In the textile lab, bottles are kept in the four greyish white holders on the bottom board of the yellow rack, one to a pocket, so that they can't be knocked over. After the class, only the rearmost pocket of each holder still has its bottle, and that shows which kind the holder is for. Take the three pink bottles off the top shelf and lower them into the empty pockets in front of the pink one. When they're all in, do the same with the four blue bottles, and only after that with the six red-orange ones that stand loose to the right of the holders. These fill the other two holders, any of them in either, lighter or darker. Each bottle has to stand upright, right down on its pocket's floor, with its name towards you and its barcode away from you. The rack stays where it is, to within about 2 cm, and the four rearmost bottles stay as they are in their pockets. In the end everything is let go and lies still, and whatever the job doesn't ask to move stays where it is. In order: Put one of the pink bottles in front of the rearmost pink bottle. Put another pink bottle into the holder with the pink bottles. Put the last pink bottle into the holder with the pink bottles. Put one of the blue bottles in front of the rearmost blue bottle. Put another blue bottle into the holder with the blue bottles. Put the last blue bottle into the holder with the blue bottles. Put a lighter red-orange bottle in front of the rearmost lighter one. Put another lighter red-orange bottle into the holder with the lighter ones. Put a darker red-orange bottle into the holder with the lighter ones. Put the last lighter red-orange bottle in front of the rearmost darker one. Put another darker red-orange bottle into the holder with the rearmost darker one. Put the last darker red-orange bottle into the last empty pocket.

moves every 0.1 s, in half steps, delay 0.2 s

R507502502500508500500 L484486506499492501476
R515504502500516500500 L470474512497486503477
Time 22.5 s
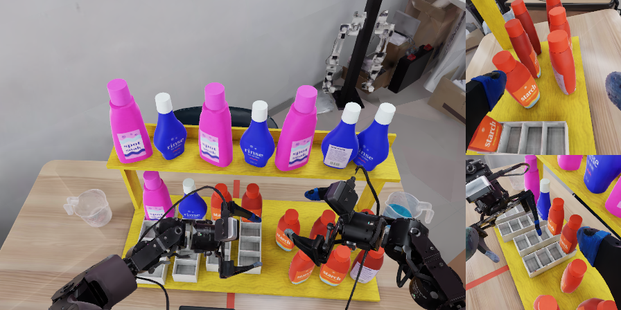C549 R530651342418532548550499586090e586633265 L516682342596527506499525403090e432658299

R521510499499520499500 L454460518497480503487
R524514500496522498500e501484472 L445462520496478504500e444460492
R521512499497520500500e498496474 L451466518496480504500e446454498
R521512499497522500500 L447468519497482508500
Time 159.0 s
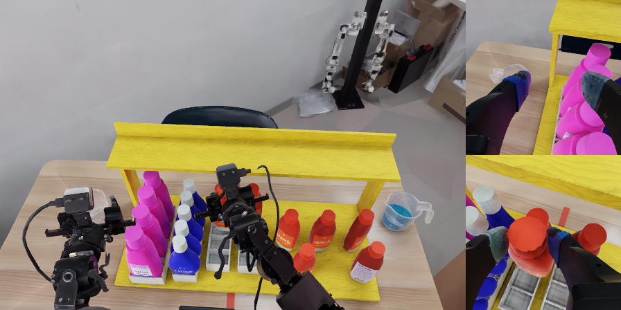C549 R494675372474551582595500531034e541666292 L429656355486531594599500515047e433666259

R487512504
R489508502e504496504
R490506504e507496507
R493504507504496502490
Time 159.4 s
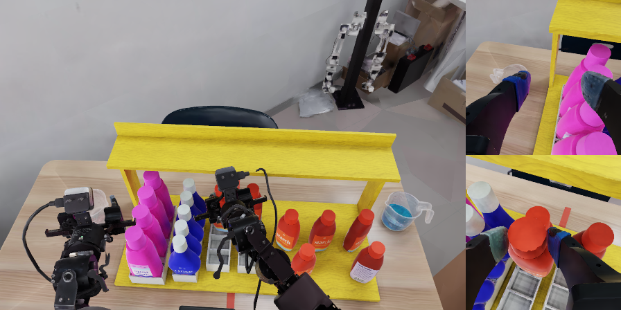C549 R493679373473550582595500531034e541666291 L429656355486531594599500515047e433666259

R497498511
R495492510
R495488507
R495486507
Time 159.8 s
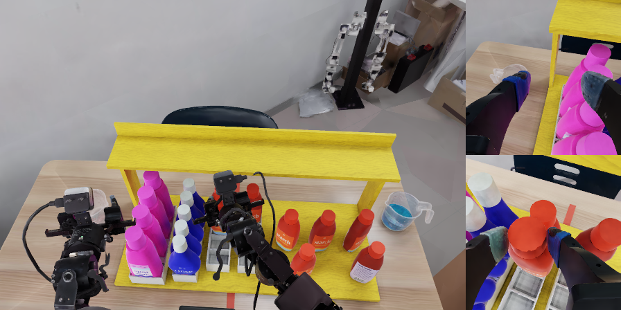C549 R492682373472551581595501532034e541666292 L429656355486531594599500515047e433666259

R494484505
R496486504
R496484504
R496488504
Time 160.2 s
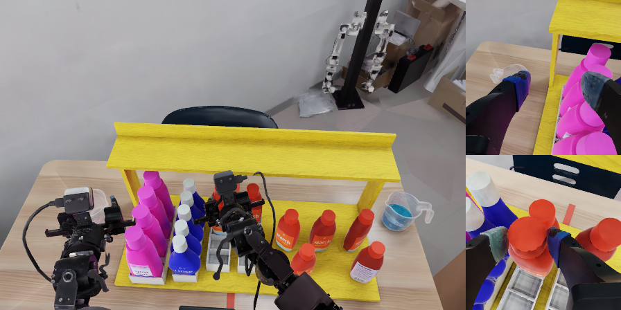C549 R492682373472551581595500532034e541666292 L429656355486531594599500515047e433666259

R497492503
R499496501
hold
hold
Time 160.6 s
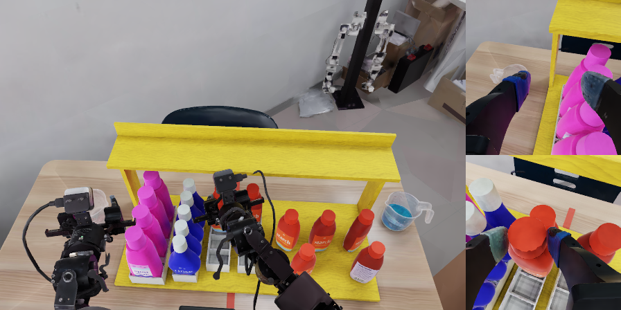C549 R491681373471549582595500533034e541666292 L429656355486531594599500515047e433666259

R497502500
R494506500
R496514498
R500522497
R500532497
R500536494
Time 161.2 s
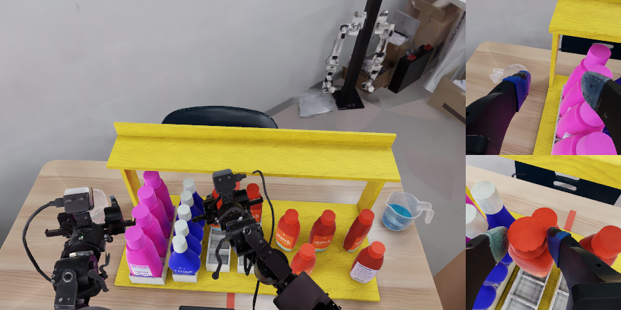C549 R491681374471548583595501533034e541666292 L429656355486531594599500515047e433666259

R499534493
R497528494e508498500
R499526496e508498503
R501522499
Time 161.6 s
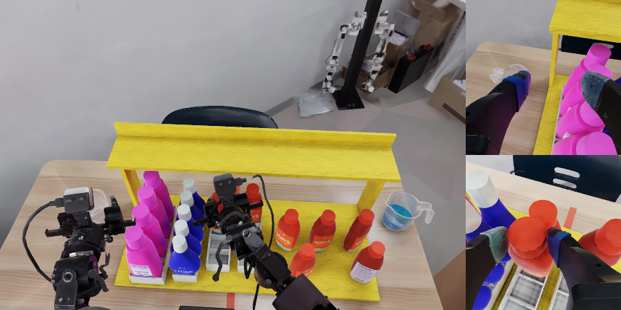C549 R491685374471548583595501532034e541666291 L429656355486531594599500515047e433666259

R504520502
R503520500
R500516497
R499510496
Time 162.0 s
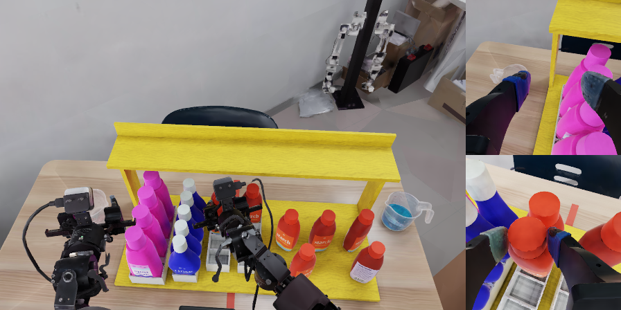C549 R491688374471548583595501532034e541666291 L429656355486531594599500515047e433666259

R499508496
R499508496
R500508497
R500506497
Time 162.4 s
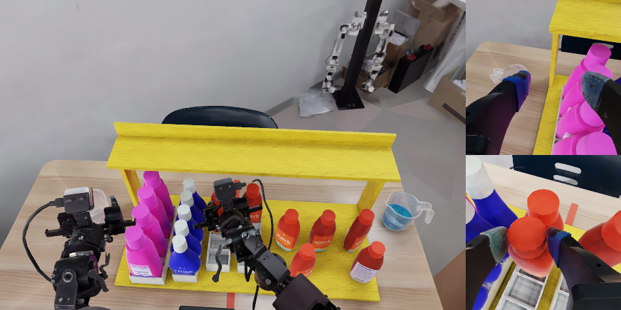C549 R491689374471548583595501532034e541666291 L429656355486531594599500515047e433666259

hold
hold
hold
hold
